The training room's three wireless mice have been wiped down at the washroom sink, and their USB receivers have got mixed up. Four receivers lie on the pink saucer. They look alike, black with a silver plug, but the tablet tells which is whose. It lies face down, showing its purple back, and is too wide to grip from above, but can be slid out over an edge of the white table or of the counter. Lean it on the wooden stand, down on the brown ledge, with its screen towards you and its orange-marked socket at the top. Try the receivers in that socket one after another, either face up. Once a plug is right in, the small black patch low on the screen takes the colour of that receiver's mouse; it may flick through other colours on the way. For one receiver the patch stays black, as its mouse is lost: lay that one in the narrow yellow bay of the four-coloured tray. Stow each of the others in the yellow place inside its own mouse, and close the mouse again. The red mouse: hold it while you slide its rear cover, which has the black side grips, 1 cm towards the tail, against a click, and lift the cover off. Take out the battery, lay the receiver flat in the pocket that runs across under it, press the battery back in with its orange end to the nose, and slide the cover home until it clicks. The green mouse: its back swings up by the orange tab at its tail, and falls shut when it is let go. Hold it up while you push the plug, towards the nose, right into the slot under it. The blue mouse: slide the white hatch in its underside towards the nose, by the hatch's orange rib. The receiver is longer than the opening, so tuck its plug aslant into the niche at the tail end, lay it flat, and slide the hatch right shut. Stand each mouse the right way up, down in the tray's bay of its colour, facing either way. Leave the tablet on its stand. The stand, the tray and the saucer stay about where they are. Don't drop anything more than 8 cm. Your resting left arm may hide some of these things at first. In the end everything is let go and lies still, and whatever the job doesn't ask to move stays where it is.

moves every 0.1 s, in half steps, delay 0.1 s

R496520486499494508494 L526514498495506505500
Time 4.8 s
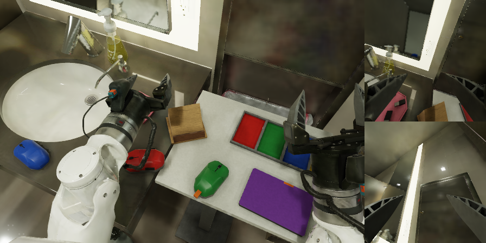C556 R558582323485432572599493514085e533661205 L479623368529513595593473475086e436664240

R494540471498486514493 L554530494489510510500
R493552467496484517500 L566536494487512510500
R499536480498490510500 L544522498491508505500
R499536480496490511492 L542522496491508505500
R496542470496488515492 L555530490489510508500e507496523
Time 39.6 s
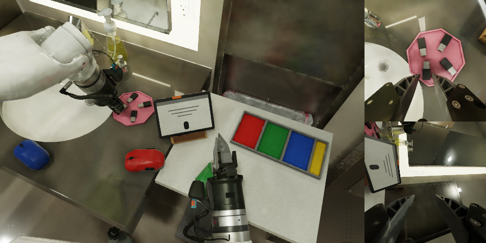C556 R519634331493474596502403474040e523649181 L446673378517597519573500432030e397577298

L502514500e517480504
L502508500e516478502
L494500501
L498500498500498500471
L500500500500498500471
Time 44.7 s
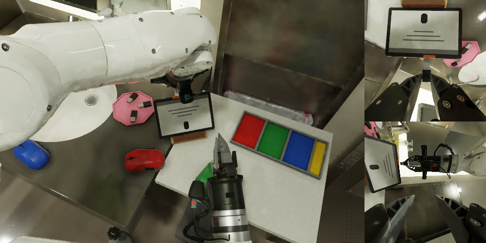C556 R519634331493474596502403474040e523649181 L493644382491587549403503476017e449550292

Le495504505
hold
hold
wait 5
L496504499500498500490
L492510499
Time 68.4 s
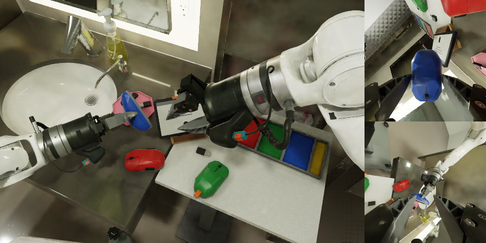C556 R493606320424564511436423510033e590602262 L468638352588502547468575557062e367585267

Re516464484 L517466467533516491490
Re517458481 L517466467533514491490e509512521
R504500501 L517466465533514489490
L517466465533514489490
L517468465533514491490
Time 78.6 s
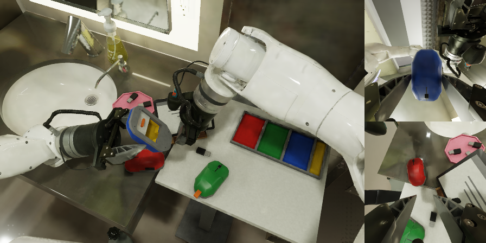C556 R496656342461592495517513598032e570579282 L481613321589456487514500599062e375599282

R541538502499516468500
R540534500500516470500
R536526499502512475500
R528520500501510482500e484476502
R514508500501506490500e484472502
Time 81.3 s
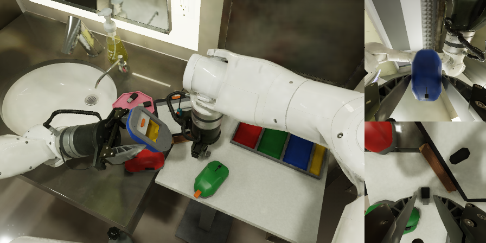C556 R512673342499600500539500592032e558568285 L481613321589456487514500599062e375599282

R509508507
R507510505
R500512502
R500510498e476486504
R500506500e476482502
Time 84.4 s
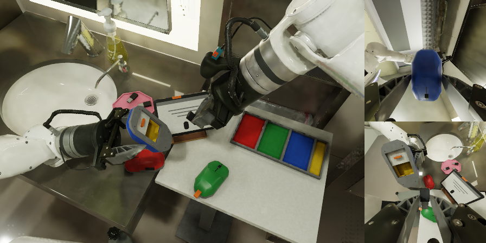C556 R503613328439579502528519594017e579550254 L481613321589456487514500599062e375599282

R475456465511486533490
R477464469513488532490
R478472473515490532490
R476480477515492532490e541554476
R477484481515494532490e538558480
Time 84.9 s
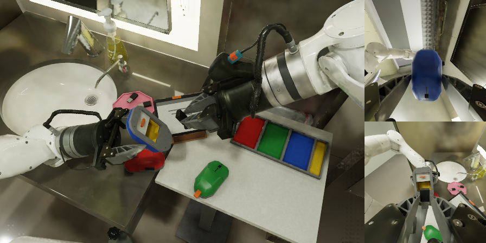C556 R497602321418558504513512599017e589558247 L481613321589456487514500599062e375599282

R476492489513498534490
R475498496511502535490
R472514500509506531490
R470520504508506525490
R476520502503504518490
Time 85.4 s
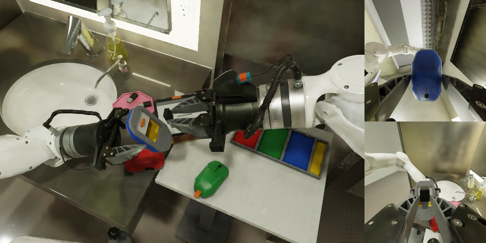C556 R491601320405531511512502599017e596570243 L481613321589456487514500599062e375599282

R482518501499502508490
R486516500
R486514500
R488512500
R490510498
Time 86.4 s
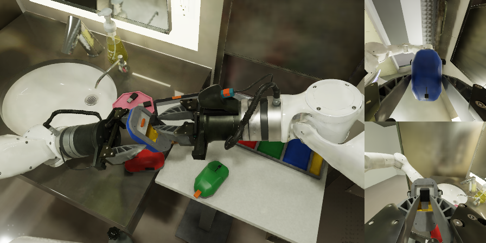C556 R485607321404525512513502599017e596573246 L481613321589456487514500599062e375599282

hold
hold
R494510501502502502490
R488518502504504501490
R486520498
R488516498502502500490
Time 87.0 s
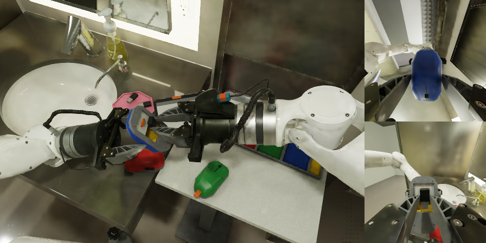C556 R483609322404524514515500599017e596574247 L481613321589456487514500599062e375599282

R490514499
R495510495
R499510494500500498490
R499510496
R500506500
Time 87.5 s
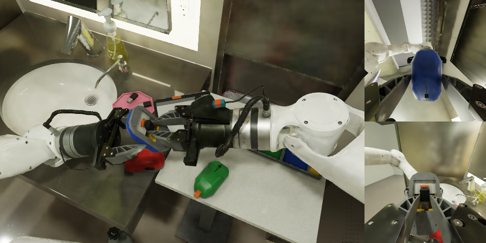C556 R482611321404525516516499599017e596575247 L481613321589456487514500599062e375599282

R500504502
R501504504
R500506500497500496490
R501508496
R501508496
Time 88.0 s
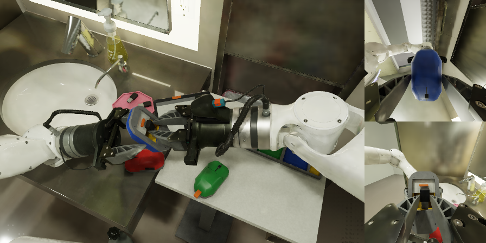C556 R482612322405526516516499599017e596575247 L481613321589456487514500599062e375599282

R500506498
hold
hold
R502504498499500494490
R502508498499498490490
R500506500499498490490
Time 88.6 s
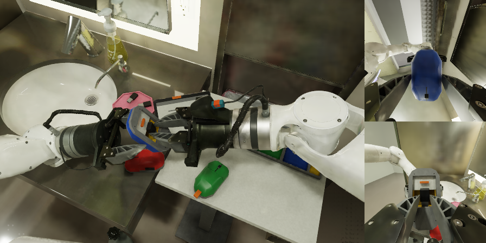C556 R483613321405529515516500599017e596574247 L481613321589456487514499599062e375599282

R502508500498500488490
R500508498497500482490
R496508499497500478490
R494506499496498476490
R494506499496498476490
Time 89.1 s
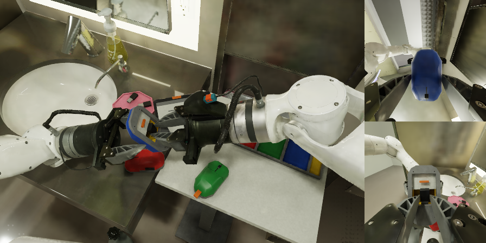C556 R483614322411542514516500599018e594569248 L481613322589457487514500599062e375599281

R494506499497500478490
R493506497497500478490 L502496498
R493506497496498476490 L502496498
R494504499496498476490 L502496498
R496502499498500486490e490490512 L502496500
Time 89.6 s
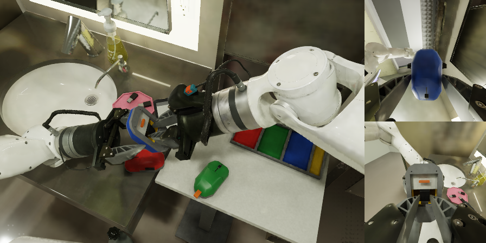C556 R482615322421560512515500599018e589562251 L481614322589457487514500599062e375599281

Re501506504
hold
hold
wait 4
R500502498500500500514
R500500498500500500507
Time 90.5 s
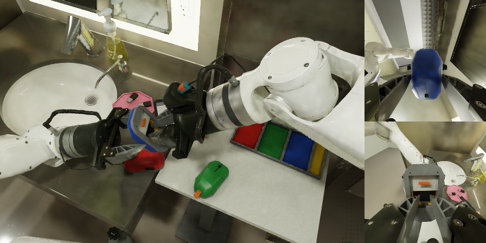C556 R481615322424563512516500599018e588561252 L481613321589456487514499599062e375599281

hold
hold
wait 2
R524480496502498500500
R547460493504496499500
R537462503516490500500
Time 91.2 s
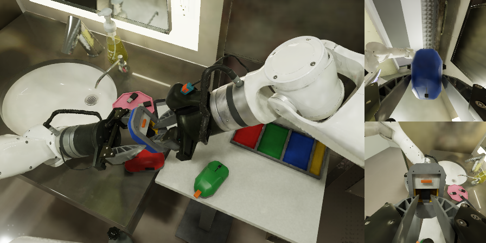C556 R484614320424564511514499599022e589561251 L481613321589456487515499599062e375599282

R517476508528482498500
R505484505530478496500
R501484508530478498500
R499486508530476498500e503510506
R499490506530478496500
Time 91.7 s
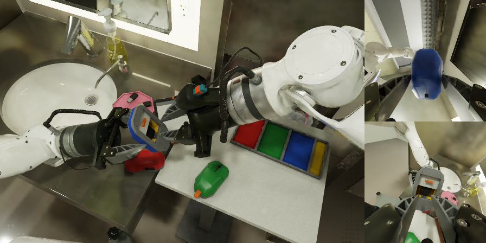C556 R487609320424564511494476597023e590561248 L481613321589456487514499599062e375599282

R499488506530478498500
R499488504530476498500
R501490506530478498500
R501490506530478496500
R499490506530478496500
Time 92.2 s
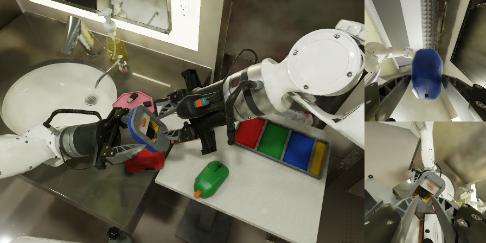C556 R487607320424563511473452583023e591562249 L481613321589456487514499599062e375599282

R499488506528478498500
R499488506528478498505
R499490506530478498505
R499488506530476498500e503512508
R499488504530476496500e503514508
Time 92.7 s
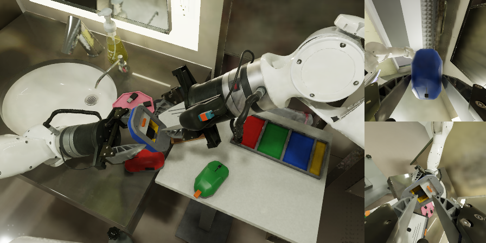C556 R486606320423563511454434560027e591563250 L481613321589456487514499599062e375599282

R499488506530478498500
R499488506528478498500
R499490504528478498500
R499488506530478498500
R499490504530476498500
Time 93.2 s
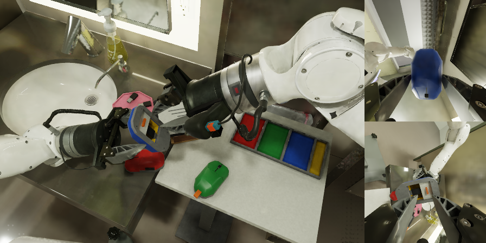C556 R486604321424563511441424529027e591565251 L481613321589456487514499599062e375599282

R499488504530476498500
R501492504516488498500
R501494504
R501496504
R501494504
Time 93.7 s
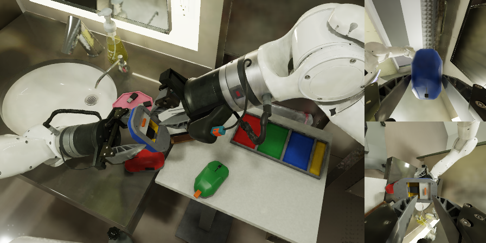C556 R485603321424564511437423509027e591565252 L481613321589456487514499599062e375599282

R501496504
R503496504
R503496504
R500496502
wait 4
R484514502502500514500
R466530505504498526500
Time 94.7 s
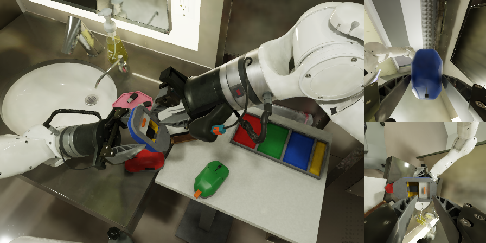C556 R485602321422561512439421508027e591565252 L481613321589456487514499599062e375599282

R469538498498498514500
R477526497
R486510498500498500473
R493506497500498500473
R497508496498500498487
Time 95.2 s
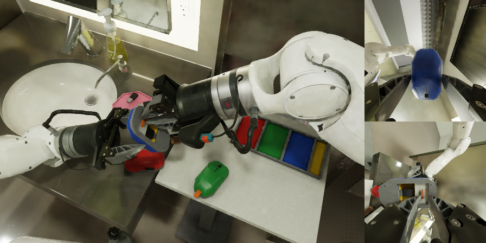C556 R479607323417554513446416507009e592570254 L481613322589456487514500599062e375599281

R495502495
R495502495
R495502497
R501508496
R505516495
R509522495
R511526494
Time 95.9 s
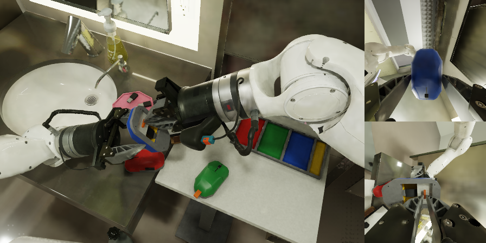C556 R480608322417554513446416507004e592571253 L481613322589457487514500599062e375599281

R507518495
R505518495e506516499
R507520495e506518499
R507520495
R505518495
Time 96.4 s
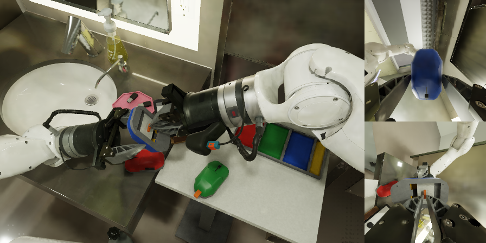C556 R482611322417554513446416508004e594574252 L481613322589457487514500599062e375599281

R505518495
R505520495
R505518495
R503514495
R501510496
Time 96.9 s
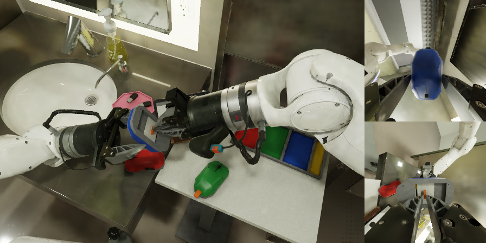C556 R484613322417554513447416507004e594575251 L481613322589457487514500599062e375599281

R499510496
R499510496
R499510496
R499510496
R499510496
R499510496
R499510496
R499510496
R499510496
R499510496
R499510496
R499510496
R499510496
R501512496
R503514495
R501512496
R499510496
R499510496
R499510496
R499510496
R499510496
R499510496
R499510496
R499510496
R499510496
R499510496
R499510496
R499510496
R499510496
R499510496
R501508496500498500514
R503508495500498500506
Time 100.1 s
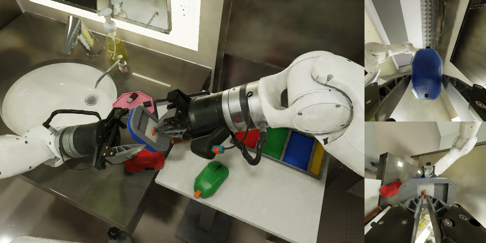C556 R484614322417554513447416507005e595575251 L481613322589456487514500599062e375599281

R527490492
R549476491
R560464495 L497504505
R560462495 L496504503
R536478499 L496504503
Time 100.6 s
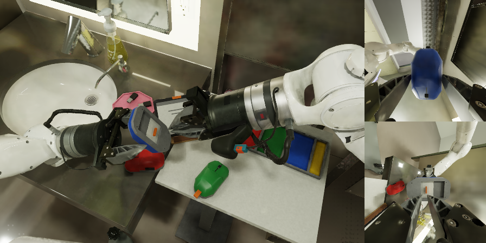C556 R494609319417554511447416507009e597576246 L481613321589456486515499599062e375599282

R512494502 L498504502
hold
hold
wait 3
R528512496495504491512 L508502499507498507490
R558522494491508481512 L518502497514494514490
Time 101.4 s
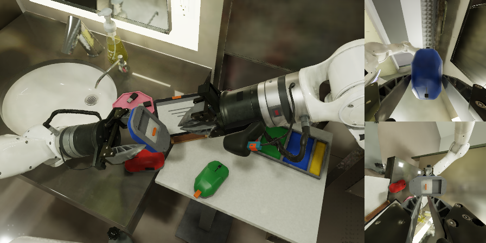C556 R498608319418555512445417508011e598576243 L481613321590458487514499599062e375599281

R568522496493512479507 L522496497518494513490
R538510498496508488500 L513496494511498506490
R538512496496506488514 L512496496511496508490e489502483
R558522494493510483514 L518500497516492514490e485500478
R568524494491512481508e508518483 L522494497520492511490
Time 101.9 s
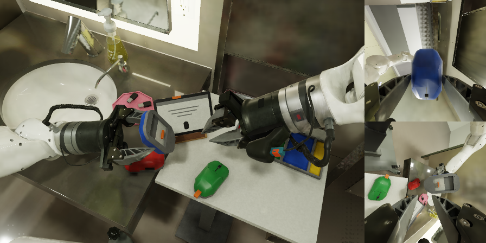C556 R511613317428568513434427517029e599576238 L486615321595470487510487599062e373596279

R538512496494508489500e505516493 L513494494511498506490
R538514496497508490514 L512496496511498506490
R558524494493510483514 L518502497516494512490
R568524492493512481507 L521498495518494515490
R538512496496508488500 L513496494511498508490
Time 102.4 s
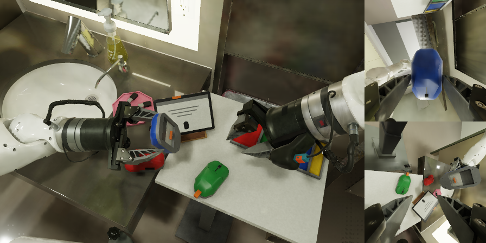C556 R526619315440579515426439527046e600578235 L490616321598482489507475597062e371594276

R538512496496508488514 L514494496513498506490e495506491
R556522494493512483514 L520502497518496512490e492504489
R568524492493514481507 L521498495518496513490
R540514496496508488500 L513496494511500508490
R538514496498508488514 L514494496513500508490
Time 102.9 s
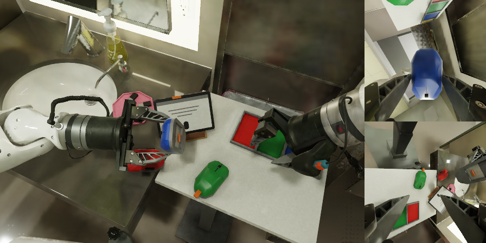C556 R539624313453587515421451536060e601580231 L494616320599494490507463593062e369593273

R558522494495512482514 L520502497518498513490
R568524492495514481507 L523496495520498513490
R540514496498508488500 L514494496511498506490
R538514494498508488511 L514496496511500506490
R555522492495512482511 L518504497518500513490
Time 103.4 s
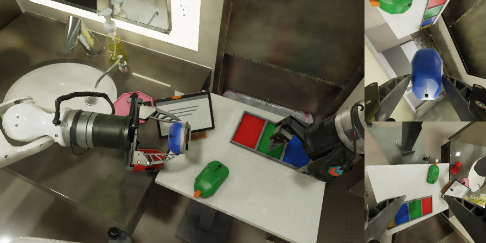C556 R552628312467593517418463544075e601581229 L498617319599505491510453588062e369592273

R567524490495514481506 L522500497520500515490
R540512494498508488500 L514496496513500508490
R540510496500510488500 L515498494513500508490
R558520494498512484500 L520506497516500514490
R567524490497514480500 L523502495520502513490
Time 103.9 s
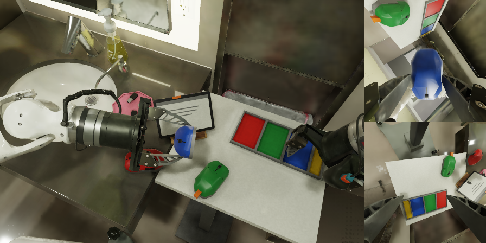C556 R565634310482597516419476553083e601579225 L502620319598518493516443580062e370590273

R540512496500510488500 L516498496513502508490
R538510496500508488500 L516500496511502508490
R558520494499512482500 L520506497516502514490
R567524490499514480500 L523504495520504515490
R538512494499508490500 L514498496513504508490
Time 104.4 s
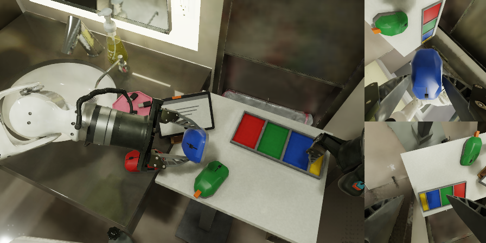C556 R580639308499599516422489562083e601578222 L507622318595530495524434571062e371587276

R538512494501510490500 L514500496511504508490
R558518494501514482500 L518508497516504514490
R565524490499514480500 L523508495520504515490e515494518
R538514494498508488500 L514502496511502508490e508500511
R510504497 L519508493514506512490
